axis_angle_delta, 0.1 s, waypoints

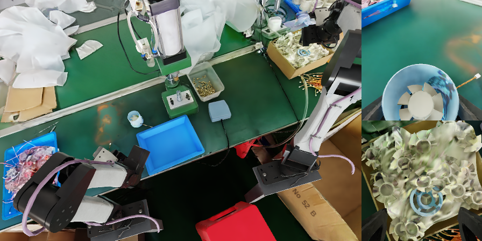R 412 -571 155, 47 -10 -88, -22 -98 0, 66. L 215 325 32, 64 63 -44, 70 -71 0, 51. Camera -110 30 809, 46 -3 -89, -26 -96 -10

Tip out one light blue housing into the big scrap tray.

right position: 0.0 0.0 0.0; rotation: 0.42 -0.80 0.43 0.3; gripper: 6.6
left position: 0.0 0.0 -0.1; rotation: -0.52 -0.31 0.79 0.4; gripper: 4.4
